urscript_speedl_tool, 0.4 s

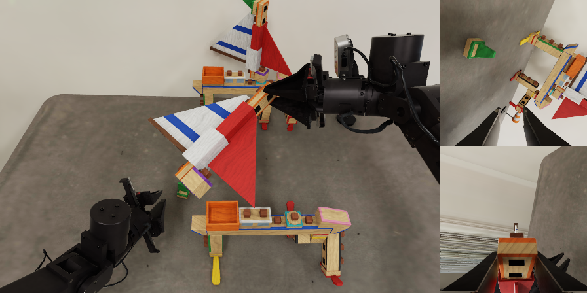R 94 325 389, -90 27 33, 34 93 16, 31. L -126 575 335, 34 43 84, -27 -81 53, 21. Camera 716, 1 76 65, 100 -1 0

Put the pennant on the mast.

speedl(in_tool([0.000, 0.000, 0.000, 0.00, 0.00, 0.00]), a=5) # right
rq_move(255) # right
speedl(in_tool([0.078, 0.074, 0.045, 0.42, 0.34, -0.06]), a=5) # left
rq_move(198) # left
